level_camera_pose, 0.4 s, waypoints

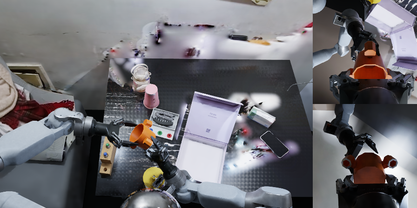R -30 1007 408, -56 -60 57, 60 -77 -23, 79. L -56 990 414, 97 21 -8, -1 38 92, 101. Camera 1344, 1 87 49, 100 -1 0
R493752352444440557560423477079 L486747353597521492499538592101

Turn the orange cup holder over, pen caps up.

R493752352444440557560423477038 L489748353597521492499538593097
